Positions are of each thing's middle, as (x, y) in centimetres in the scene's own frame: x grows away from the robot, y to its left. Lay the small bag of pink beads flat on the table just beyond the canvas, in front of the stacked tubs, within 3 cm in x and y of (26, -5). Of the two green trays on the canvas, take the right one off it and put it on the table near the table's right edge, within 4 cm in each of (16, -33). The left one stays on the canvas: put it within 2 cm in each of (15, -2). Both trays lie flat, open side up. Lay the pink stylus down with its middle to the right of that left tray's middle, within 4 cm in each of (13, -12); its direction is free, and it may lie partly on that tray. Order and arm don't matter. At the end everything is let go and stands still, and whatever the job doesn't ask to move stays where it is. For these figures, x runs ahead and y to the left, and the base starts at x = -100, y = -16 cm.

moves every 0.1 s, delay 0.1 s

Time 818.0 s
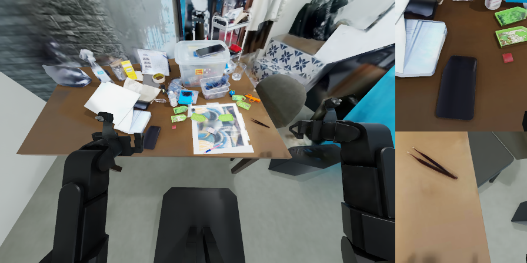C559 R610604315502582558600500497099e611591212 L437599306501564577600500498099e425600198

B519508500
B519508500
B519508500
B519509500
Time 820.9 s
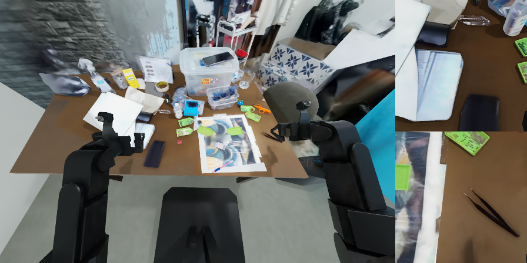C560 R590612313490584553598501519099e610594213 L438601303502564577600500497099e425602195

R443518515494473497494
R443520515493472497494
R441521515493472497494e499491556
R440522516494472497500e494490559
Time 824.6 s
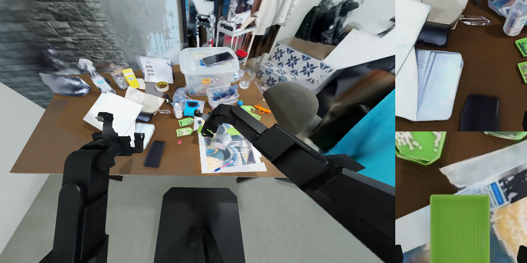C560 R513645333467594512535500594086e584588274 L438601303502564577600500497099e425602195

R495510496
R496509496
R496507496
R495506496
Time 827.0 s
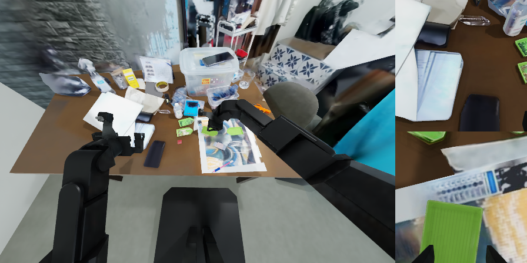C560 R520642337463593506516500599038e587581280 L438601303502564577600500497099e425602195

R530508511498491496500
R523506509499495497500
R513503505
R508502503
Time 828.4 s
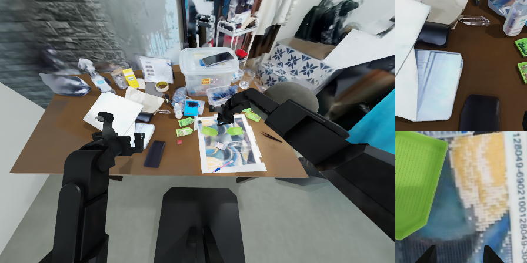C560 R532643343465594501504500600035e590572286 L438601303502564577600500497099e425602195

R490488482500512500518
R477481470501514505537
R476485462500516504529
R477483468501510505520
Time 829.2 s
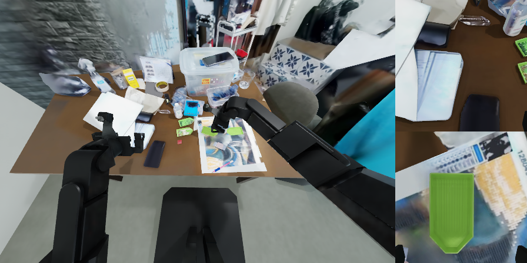C560 R524633333469594512532498595083e594584273 L438601303502564577600500497099e425602195

R499501493
R499501493
R499500493
R499500493
R499500494
R499501494
R499501494
R499500494
R499500494
R499501494
R494509493
R488517493
R487523491
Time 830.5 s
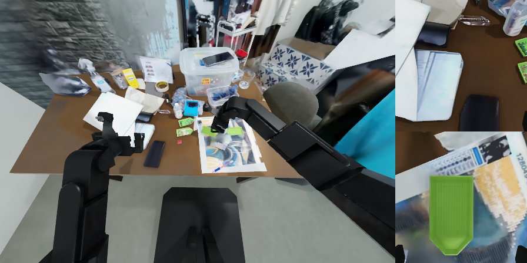C560 R523634333469594514532497595083e594584273 L438601303502564577600500497099e425602195

R485526489496501501500
R488525489496501501500
R491524490
R494521490
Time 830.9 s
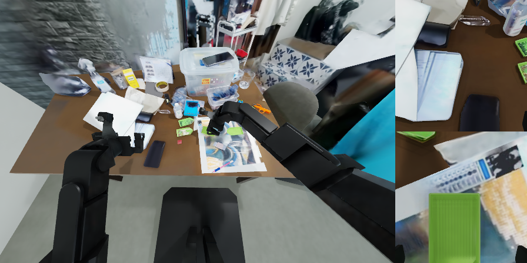C560 R519640333468594513533498595083e590586273 L438601303502564577600500497099e425602195

R495519490
R496517491
R496516491
R496513490
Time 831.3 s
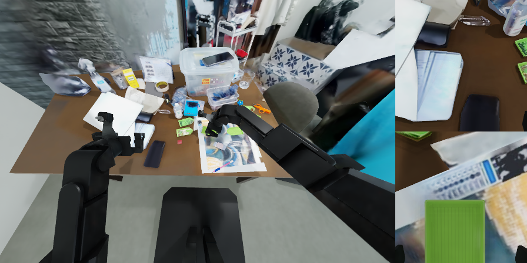C560 R518645333468594513533498594083e588587274 L438601303502564577600500497099e425602195

R497511491
R497510491
R497511490
R497511490
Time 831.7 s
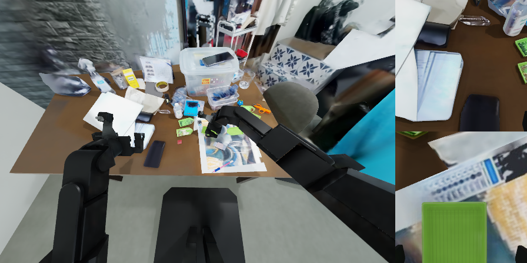C560 R518647334468594513533498594083e587587274 L438601303502564577600500497099e425602195

R497511490
R497510490498500500492
R497508490498500500492
R496507490498500501485
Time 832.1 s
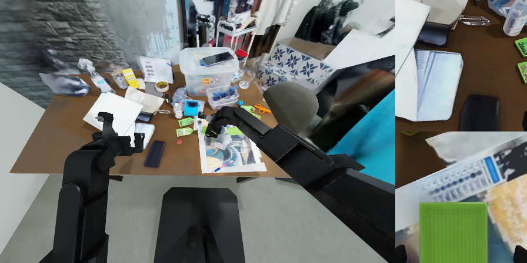C560 R518648334468594513533498594078e587587274 L438601303502564577600500497099e425602195

R496507490498500501485
R497507490498500500485
R497506490498500500485
R496506490498499501485
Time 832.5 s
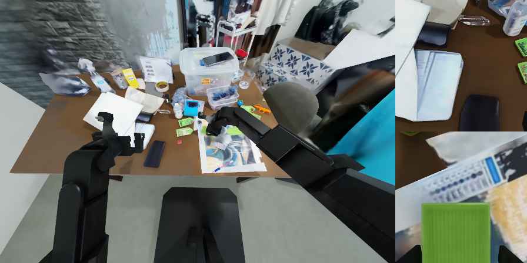C560 R518648334468594513533498594054e587587274 L438601303502564577600500497099e425602195

R496506490498499501485
R497506491498500500485
R497506491498500500492
R496506491498500501492
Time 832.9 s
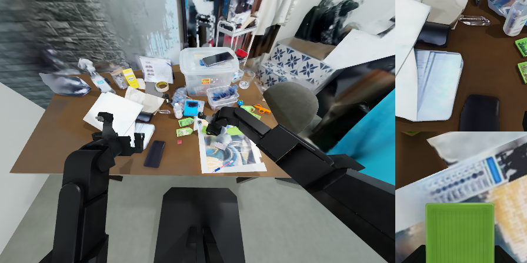C560 R518648333468594513533498594050e587587274 L438601303502564577600500497099e425602195

R499496493498500501492
R502485496
R513483508
R523482522
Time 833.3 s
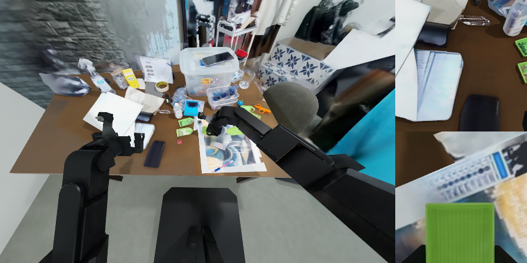C560 R519647332469595510532500595050e588587274 L438601303502564577600500497099e425602195

R530488528
R529491530
R522497519
R518500514499501500490
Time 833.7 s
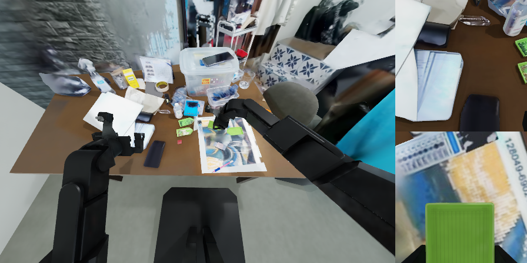C560 R528643340468594511531499595050e591582278 L438601303502564577600500497099e425602195

R511500509
R507498506
R502499501
R502499500
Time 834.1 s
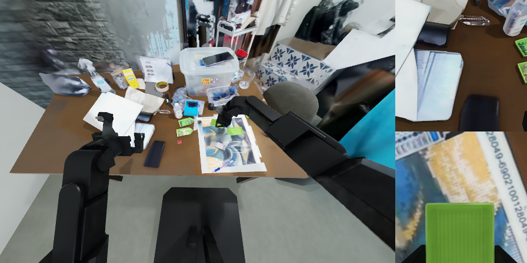C560 R531643343468594511531500595050e592580279 L438601303502564577600500497099e425602195

R502499500
R502499500
R502499500
R502499500
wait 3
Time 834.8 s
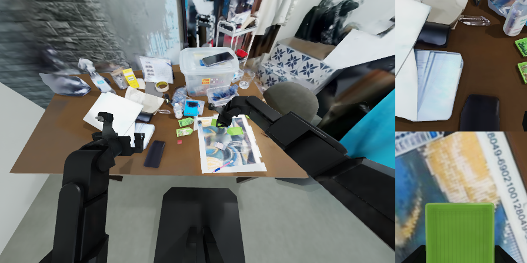C560 R531643343468594511532500595050e592580279 L438601303502564577600500497099e425602195

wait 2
R497506498
R495512497
R496515497
R497515497
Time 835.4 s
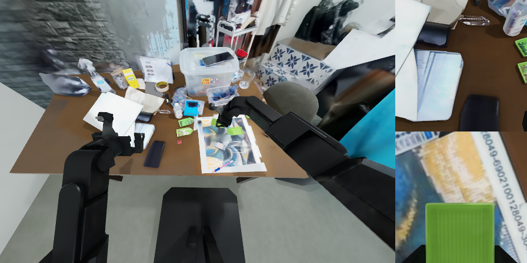C560 R532644344467594512532499595050e592580279 L438601303502564577600500497099e425602195

R495513496
R496511496
R497508497499500499523
R496506497499500499523
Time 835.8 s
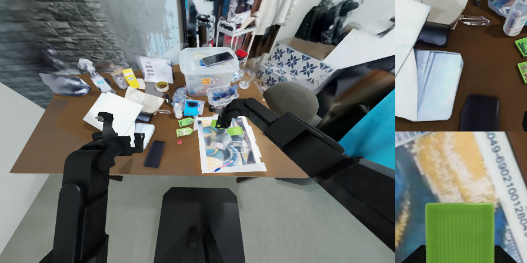C560 R532647344467594512533499594052e591580280 L438601303502564577600500497099e425602195

R496504496499499500516
R496504496
R496504497
R497504497
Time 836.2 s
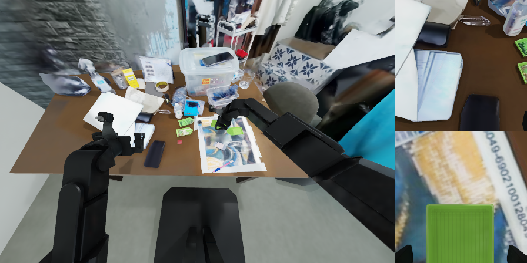C560 R532648344467594512533499594070e591580280 L438601303502564577600500497099e425602195

R496503497
R496503496
R496503497
R496503497
R496503497
R496503497
R496503497
R496503497
R497503497
R498502498
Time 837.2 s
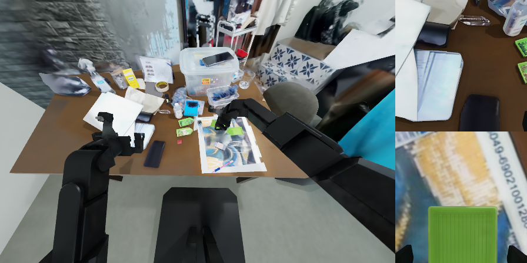C560 R531648344467594512533500595070e590580280 L438601303502564577600500497099e425602195

hold
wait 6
R503487498
R505475498
R514460496502492503505
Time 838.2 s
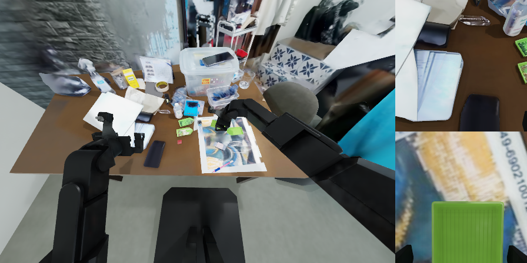C560 R531648342470595509532501595070e591580280 L438601303502564577600500497099e425602195

R530454494503485502505
R549464495503483500508
R552472497504481501507
R547481499504484500507
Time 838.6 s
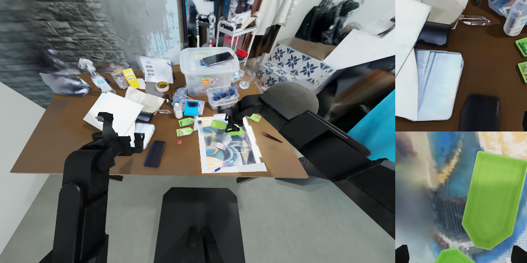C560 R543638334465594500510503599078e602575277 L438601303502564577600500497099e425602195

R542490497502488499500
R532493497501493500500
R528492500502498499500
R519491504
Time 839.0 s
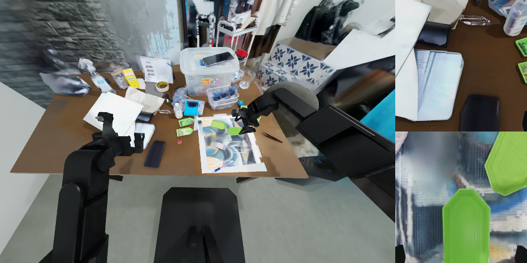C560 R557636330465594496493502600082e610569275 L438601303502564577600500497099e425602195

R509491505e508488502
R500491505e504490504
R500490505
R500488506
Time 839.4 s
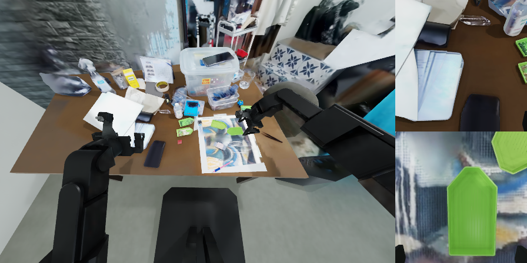C560 R561637330467594495493502600082e612567275 L438601303502564577600500497099e425602195

R500488506
R500488507
R499488506
R500488506
R499489506
R499489506
R500489506
R500489506
R494496506
R489503506
R488508503
R484511501
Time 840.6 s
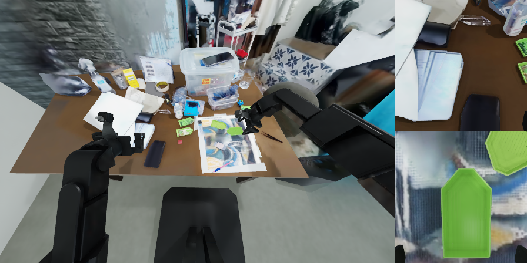C560 R559638331467594498494500600082e611567275 L438601303502564577600500497099e425602195

R490511501e493497508
R494512500e495496507
R499509499
R498504505
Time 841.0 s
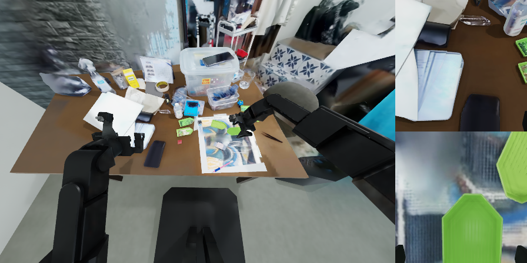C560 R555644330466594497493501600082e608568277 L438601303502564577600500497099e425602195

R498504504
R498504503
R500503503
R500502503
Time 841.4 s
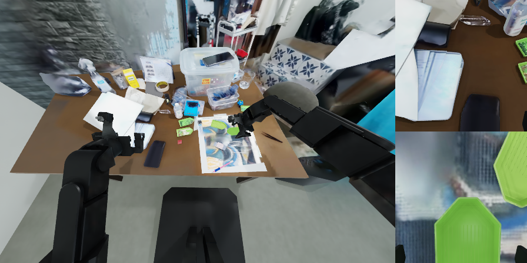C560 R554647331466594497493500600082e607569278 L438601303502564577600500497099e425602195

R501501502
R500501502
R500501503
R500501503
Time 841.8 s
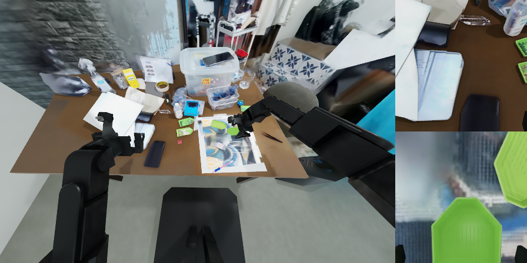C560 R554648331466594497493500600082e606569278 L438601303502564577600500497099e425602195

R500501503
R500501503
R501501503
R501503502
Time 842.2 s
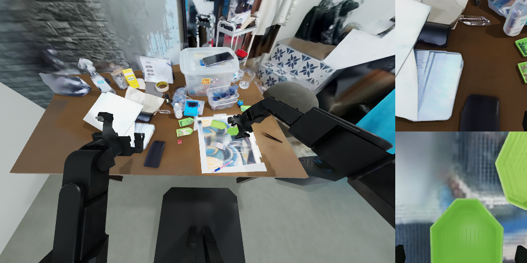C560 R554649331465594497493500600082e606569279 L438601303502564577600500497099e425602195

R501503502
R501502502
R501501503
R501501503
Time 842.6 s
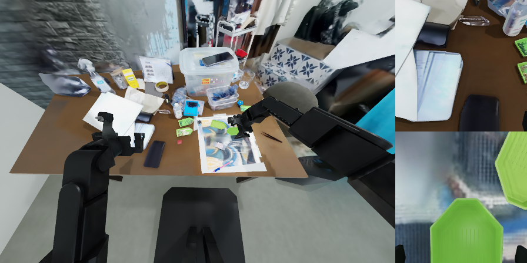C560 R554649331465593498493500600082e606569279 L438601303502564577600500497099e425602195

R501501503
R501501503
R501501503
R501501503
R501501503
R501501503
R501501503
R501501503
R501501503
R501502503
R501504503
R501504503
R501503503
R501503503500500499492
R501503503500500499492
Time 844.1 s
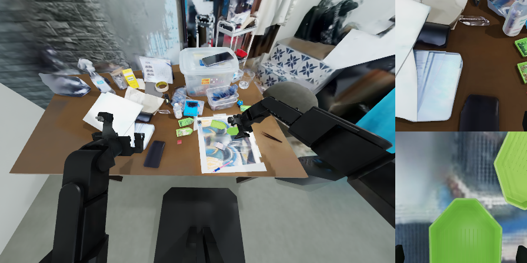C560 R554649331464593497492500600083e605569279 L438601303502564577600500497099e425602195

R502503503500501498485
R502503502500501499485
R501503501500501499485
R500500500500500500485 B500500500
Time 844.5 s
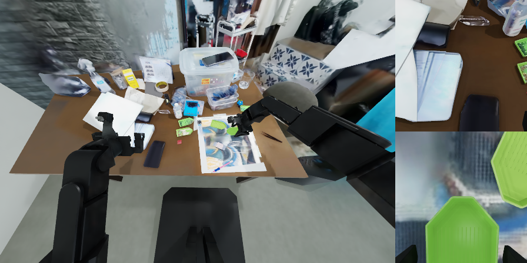C560 R554649332465594497492500600061e605569280 L438601303502564577600500497099e425602195

R500500500500500500485
R500500500500500500485
R500500500500500500485
R500500500500500500492
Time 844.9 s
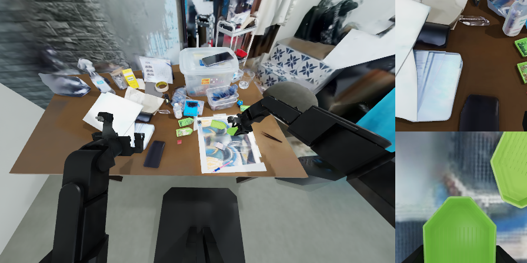C560 R554649332465594497492500600050e605569280 L438601303502564577600500497099e425602195

R500500500500500500492
R500500500500500500492
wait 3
R501491500
R501482500
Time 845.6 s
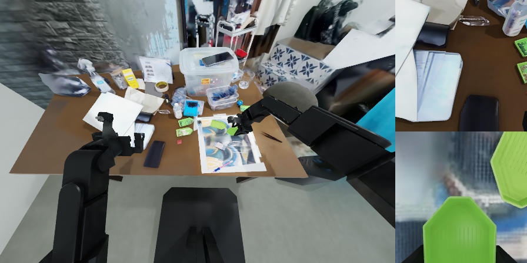C560 R554649332465594497492500600050e605569279 L438601303502564577600500497099e425602195

R505473503501500500490
R508466508503501502490
R514470510503501502490
R515476510503500502490
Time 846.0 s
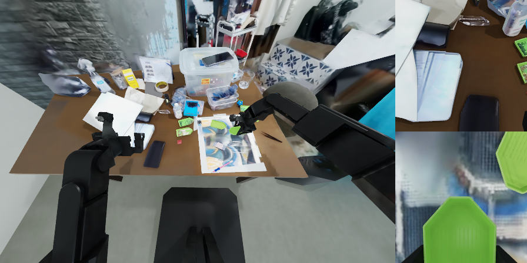C560 R557644330468594495493503600050e608567278 L438601303502564577600500497099e425602195

R508481511503500502490
R502483512504500502490
R498486509503500502490
R499487508503500501490
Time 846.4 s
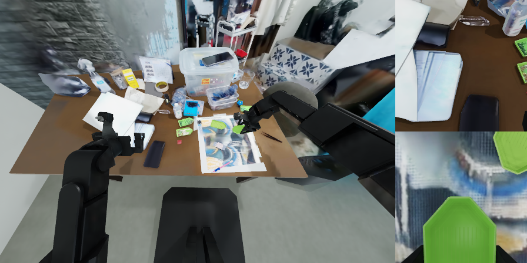C560 R560642330467594495493503600050e610565277 L438601303502564577600500497099e425602195

R498487508503500502490e504492502
R498487507503500502490e504492502
R500488506
R499488506
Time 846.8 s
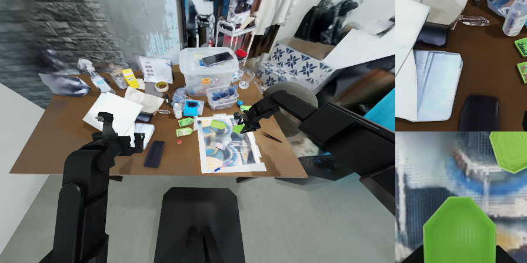C560 R560641331467594496494502600050e611565278 L438601303502564577600500497099e425602195

R498489506
R498489506
R498488506
R498489506
R498489506
R498489506
R499489506
R499488506
R511488509
R523488511
R545489517
R559491519
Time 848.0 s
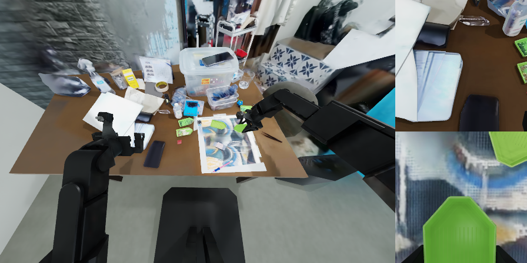C560 R564640332464593496491500600050e612562278 L438601303502564577600500497099e425602195

R564492519501503498490
R562492518501503498490
R556494516
R553496515501502498490
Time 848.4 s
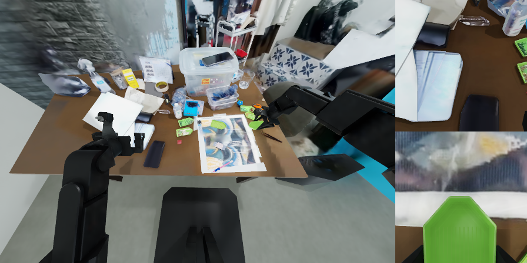C560 R586640336464593497491500600050e615553281 L438601303502564577600500497099e425602195

R546501513501502498490
R540505512500503497490
R524511509
R514513509
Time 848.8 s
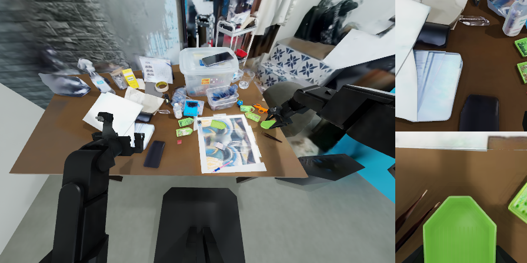C560 R603643339465594497492500600050e611549286 L438601303502564577600500497099e425602195

R508511507
R507510503
R504507501
R502505502
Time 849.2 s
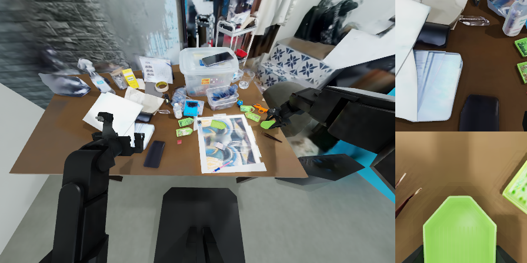C560 R606647341466594498492499600050e603551291 L438601303502564577600500497099e425602195

R500504500500500501523
R500503498500501500523
R501502497500501500516
R497501497
